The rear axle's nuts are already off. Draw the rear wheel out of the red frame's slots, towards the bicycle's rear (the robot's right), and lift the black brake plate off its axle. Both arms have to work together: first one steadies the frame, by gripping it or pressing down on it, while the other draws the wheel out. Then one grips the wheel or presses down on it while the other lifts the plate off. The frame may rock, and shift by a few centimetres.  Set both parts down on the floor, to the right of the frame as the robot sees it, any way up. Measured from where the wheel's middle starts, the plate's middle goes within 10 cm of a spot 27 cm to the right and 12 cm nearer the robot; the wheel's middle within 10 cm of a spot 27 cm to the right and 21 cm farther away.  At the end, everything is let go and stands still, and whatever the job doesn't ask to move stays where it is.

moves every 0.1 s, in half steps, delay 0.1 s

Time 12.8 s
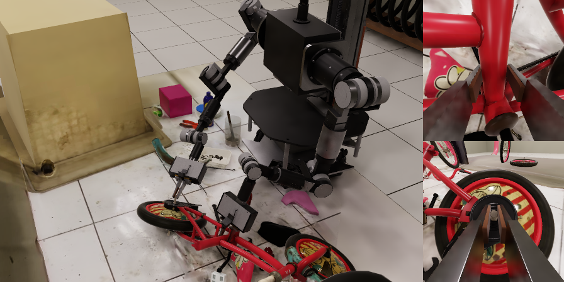C534 R464800588462541417409502542009e516743728 L512806535465591479431490572031e610776576

R495500502
R495500502
R495500502
R495500502
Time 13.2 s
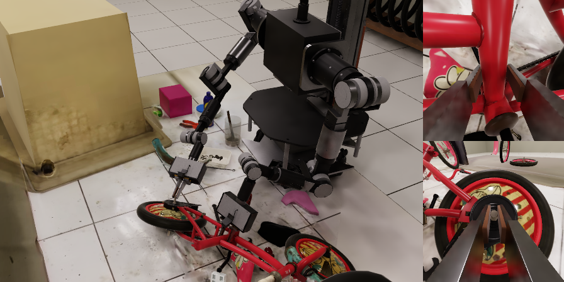C534 R464800588462541417410503542009e516743727 L512806535465591479431490572031e610776576

R492500504e509506499
R492500504e511506500
R494502504
R494500504
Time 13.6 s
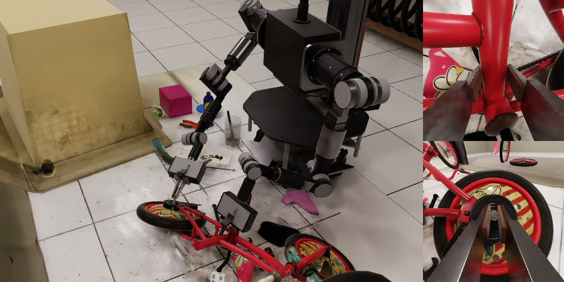C534 R463800588462541417409503542010e517744727 L512806535464591479431490572031e610776576

R492500504
R492500504
R492500504
R492500504
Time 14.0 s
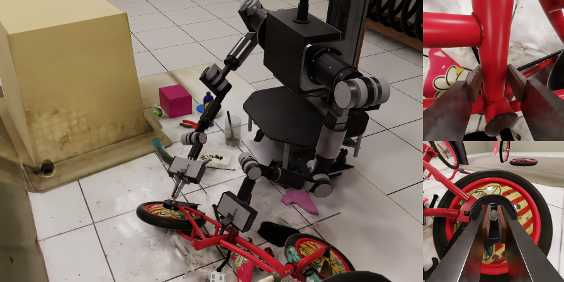C534 R463800589463541417410504542010e517744728 L512806535464591479431490572031e610776576

R492500504e509504499
R492500506e511506500
R492502504
R492502504
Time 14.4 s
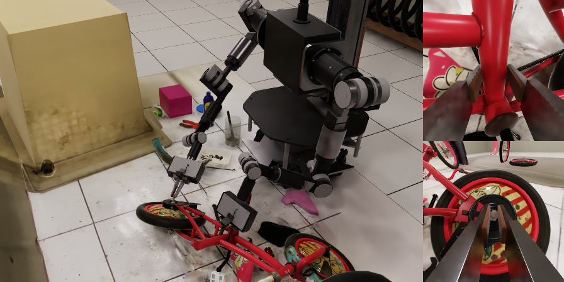C534 R462799589463541417409503542010e518744728 L512806535464591479432489572031e610776576

R492500504
R492500506
R490500505
R490500505e510504497
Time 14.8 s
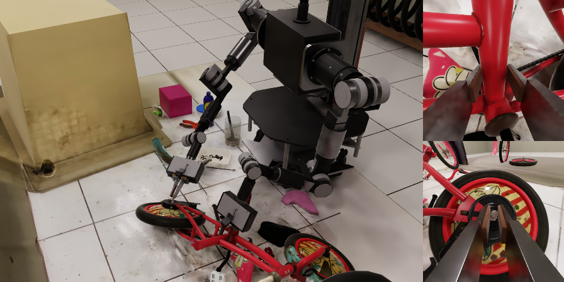C534 R461799589463541417410504542010e518744728 L512806535464591479432489572031e610775576

R490500505e513506498
R492502506
R492502506
R492500504
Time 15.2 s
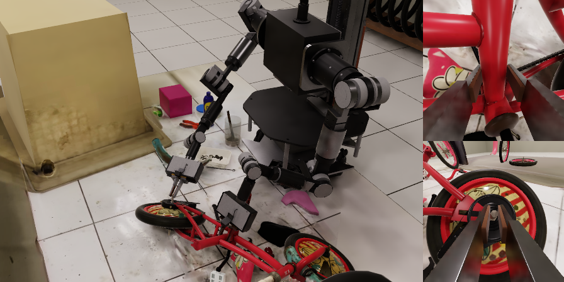C534 R461800590463541417409503542011e519745727 L512806535464591479432489572031e610775576

R492500504
R490500505
R490500505e511504498
R489500507e514504496
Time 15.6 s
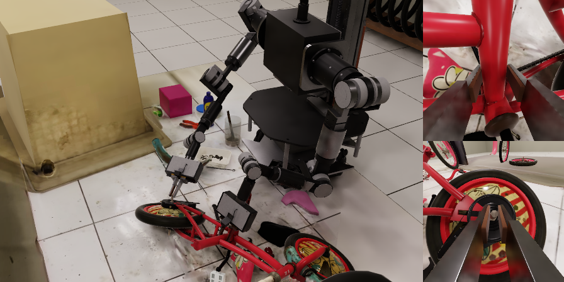C534 R460800590463541417409503542011e519745727 L512806535464591479432489572031e610775576

R492500506 L503502499
R490500505 L503502499
R490500505 L503502499
R490498505 L503502499
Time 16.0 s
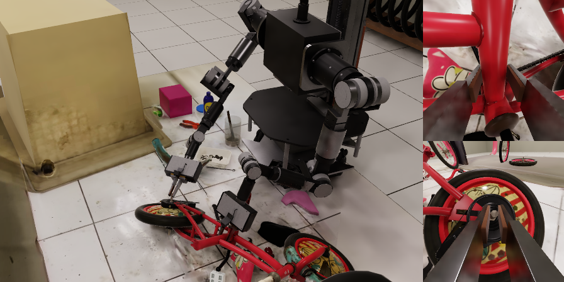C534 R460799590463541417409504542011e521745727 L512806535464591479432489572031e609775576

R490498505 L503502499
R487500506 L503502499
R489500507 L503502497
R490498505 L503502497
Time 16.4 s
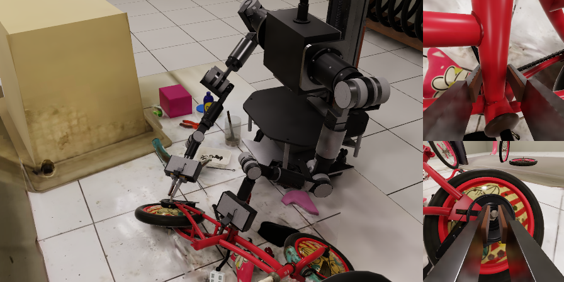C534 R459799591463541416409504542011e520745727 L511806535464591480432489572031e609775576

R490500505e505500498 L503502499
R492500504e507500498 L504502499
R492500504 L505502498
R492500504 L503502497
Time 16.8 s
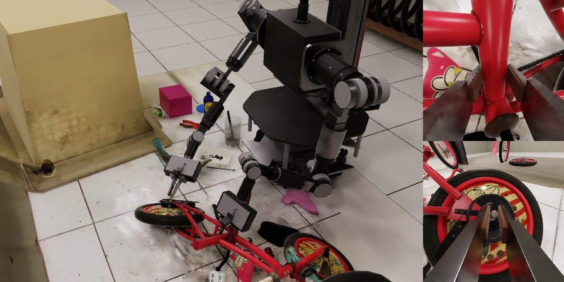C534 R459799591463541416409503542011e521746727 L511806535464591480432489572031e609775576

R492500504 L503502497
R492500504 L503502497
R492500504 L503502497
R492500504 L503502497
R492500504 L505502498
R492500504 L505502498
R492500504 L503502497
R492500504 L503502497
R492500504 L503502497
R490498505 L503502497
R489498507 L503502497
R489498507 L505502498
R487498508 L505502498
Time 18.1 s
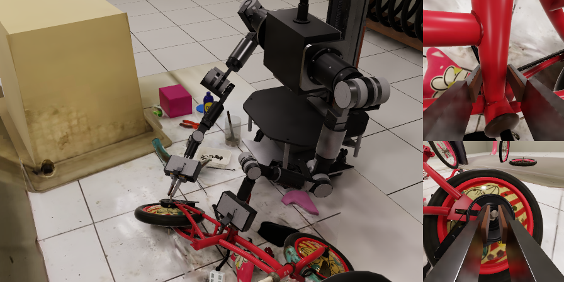C534 R459799591463541417409503542011e521746727 L511806536464591480432489572031e609775576

R487498508 L503502497
R487498508 L503502497
R487498508 L503502497
R484496509 L503502497
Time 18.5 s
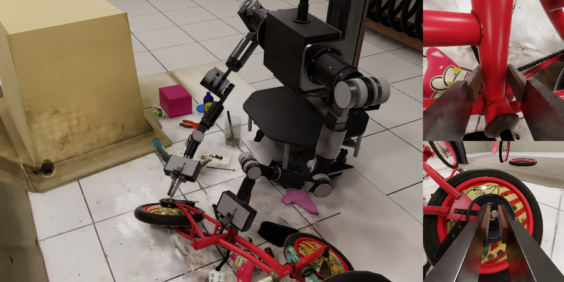C534 R459799591463541417409503542011e521746728 L511806536463591480432489572031e609775576

R484496509 L506502496
R487496508 L506502496
R489496507 L512504491
R492498504 L510502491
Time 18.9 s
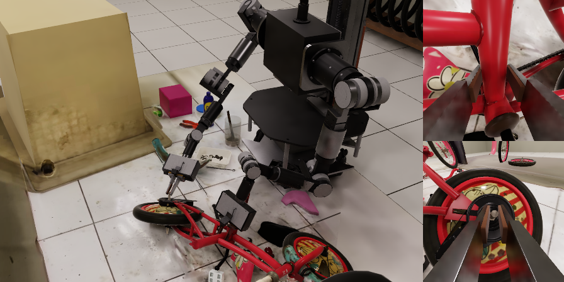C534 R457799593463541417409503542011e521747729 L511806536463591480432488572031e609775576

R492498504 L507504492
R496494501499500502492
R496494501499500502492
R497494501500500500492
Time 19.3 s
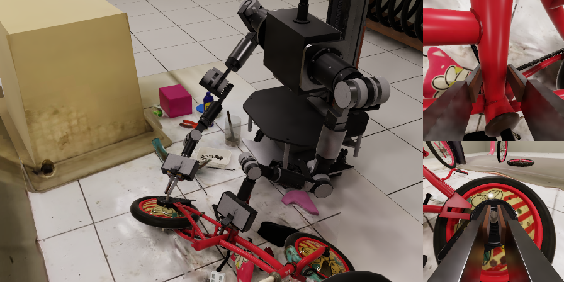C534 R455799594462541417410502543009e520747729 L512806535464591480432489572031e610776576

R497494501
R496496501
R496496501
R496496499e488498504
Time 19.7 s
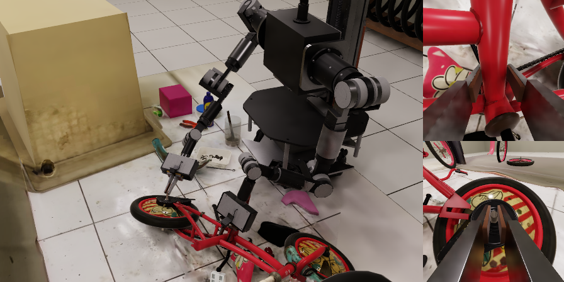C534 R455799594462541417410503543009e520747730 L512806535464591480432489572031e610776576

R498496499e488498504
R498496499
hold
R501496498
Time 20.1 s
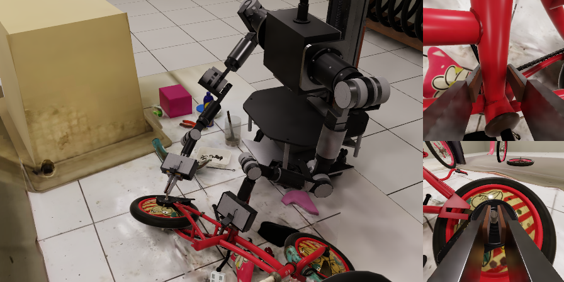C534 R455799594462541417410503543009e519747730 L512806535464591480432489572031e610776576

hold
hold
hold
hold
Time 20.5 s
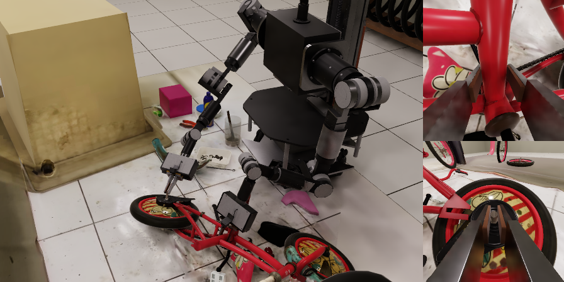C534 R455799594462541417410502543009e519747730 L512806535464591480432489572031e610776576

hold
R488498504
R477498511
R477498511
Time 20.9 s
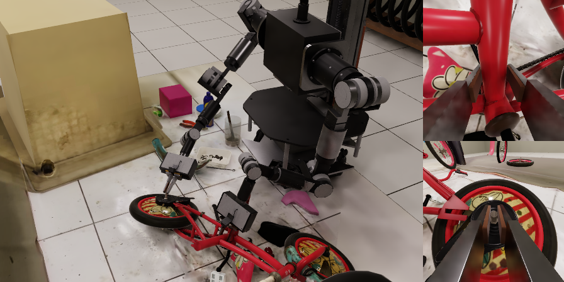C534 R453798595462541417410503543009e518747730 L512806535464591480432489572031e610776576

R478498509
R477498511
R476498513
R476498513
